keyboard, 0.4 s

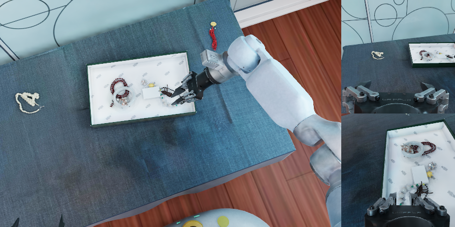R 10 1149 376, -66 72 -21, -11 19 98, 26. L -316 948 14, -8 59 81, 100 2 8, 104. Camera 1187, 0 96 28, 100 0 0

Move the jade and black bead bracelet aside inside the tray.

R> a7 f18 s4 q1 l1 x1
